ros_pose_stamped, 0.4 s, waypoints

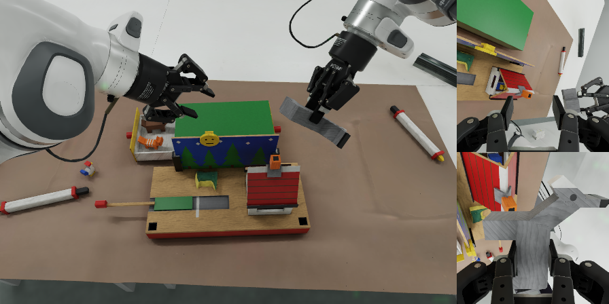R 416 -168 376, -48 44 -76, -88 -20 44, 35. L 414 60 401, 32 -63 -71, 34 -62 71, 55. Camera -2 -10 827, 57 2 -82, 4 -100 0
right_pose: {position: {x: 0.4163, y: -0.1677, z: 0.3756}, orientation: {x: 0.694, y: -0.631, z: -0.346, w: 0.001}}
right_gripper: {position: 0.0351}
left_pose: {position: {x: 0.4135, y: 0.0600, z: 0.4010}, orientation: {x: 0.897, y: 0.222, z: 0.084, w: 0.373}}
left_gripper: {position: 0.0546}

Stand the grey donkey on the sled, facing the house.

right_pose: {position: {x: 0.4111, y: -0.1046, z: 0.3656}, orientation: {x: 0.602, y: -0.712, z: -0.362, w: -0.001}}
right_gripper: {position: 0.0000}
left_pose: {position: {x: 0.4173, y: 0.0653, z: 0.3978}, orientation: {x: 0.896, y: 0.226, z: 0.096, w: 0.371}}
left_gripper: {position: 0.0540}
